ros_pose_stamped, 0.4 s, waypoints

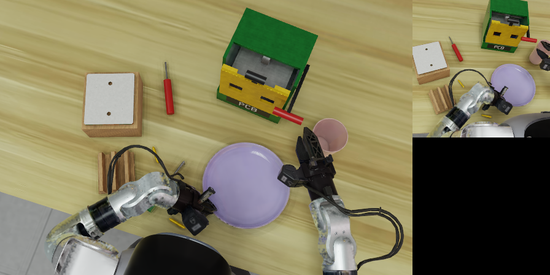R 343 -133 163, 85 48 -22, -26 2 -97, 35. L 164 -1 29, 4 -66 -75, 72 -50 48, 5. Camera 73 -18 978, 25 8 -97, 31 -95 0
right_pose: {position: {x: 0.3434, y: -0.1328, z: 0.1626}, orientation: {x: -0.642, y: 0.443, z: -0.276, w: 0.562}}
right_gripper: {position: 0.0349}
left_pose: {position: {x: 0.1644, y: -0.0012, z: 0.0294}, orientation: {x: 0.857, y: 0.375, z: -0.121, w: 0.333}}
left_gripper: {position: 0.0053}

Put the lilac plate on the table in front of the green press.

right_pose: {position: {x: 0.3433, y: -0.1324, z: 0.1624}, orientation: {x: -0.643, y: 0.441, z: -0.280, w: 0.560}}
right_gripper: {position: 0.0342}
left_pose: {position: {x: 0.2189, y: 0.0287, z: 0.0374}, orientation: {x: 0.773, y: 0.528, z: -0.044, w: 0.349}}
left_gripper: {position: 0.0000}
